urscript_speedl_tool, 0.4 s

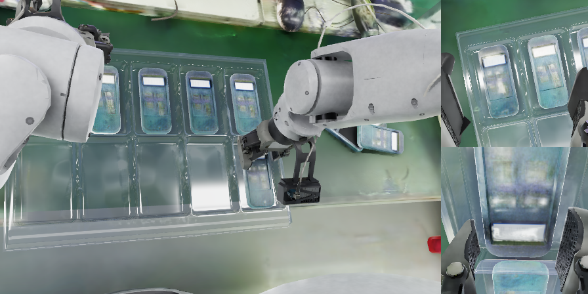R 311 685 243, 2 99 -11, -99 0 -14, 60. L -31 498 317, 4 73 68, 100 0 -6, 77. Camera 704, 31 89 33, 94 -33 0

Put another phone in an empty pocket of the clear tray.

speedl(in_tool([0.010, 0.004, -0.059, 0.00, 0.00, -0.01]), a=5) # right
rq_move(128) # right
speedl(in_tool([0.000, 0.000, 0.000, 0.00, 0.00, 0.00]), a=5) # left
rq_move(95) # left
